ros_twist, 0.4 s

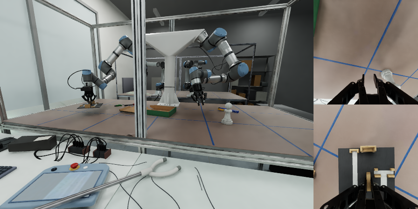R 602 -679 90, -1 0 -100, 45 -89 0, 13. L 537 352 125, 33 23 -91, -34 93 11, 34. Camera 1688 256 341, -95 -23 -20, -24 97 0

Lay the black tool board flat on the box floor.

right_twist: {linear: {x: 0.000, y: 0.000, z: 0.000}, angular: {x: 0.00, y: 0.00, z: 0.00}}
right_gripper: {position: 0.000}
left_twist: {linear: {x: 0.055, y: 0.285, z: 0.091}, angular: {x: 0.10, y: -0.55, z: 0.50}}
left_gripper: {position: 0.034}
